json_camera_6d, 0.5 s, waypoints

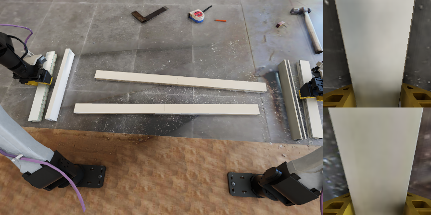R 608 -43 595, 0 39 92, 98 18 -7, 40. L -530 -112 644, 3 37 93, 100 -8 -1, 40. Camera 566, -3 -37 -93
{"right": {"position": [0.608, -0.043, 0.595], "rotation": [0.194, -0.904, 0.380, 0.981, 0.180, -0.073], "gripper": 0.040}, "left": {"position": [-0.530, -0.112, 0.644], "rotation": [-0.068, -0.924, 0.376, 0.997, -0.076, -0.005], "gripper": 0.040}}

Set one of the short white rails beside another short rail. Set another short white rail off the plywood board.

{"right": {"position": [0.609, -0.043, 0.595], "rotation": [0.194, -0.910, 0.366, 0.981, 0.174, -0.088], "gripper": 0.064}, "left": {"position": [-0.530, -0.108, 0.650], "rotation": [-0.068, -0.923, 0.380, 0.997, -0.076, -0.006], "gripper": 0.064}}
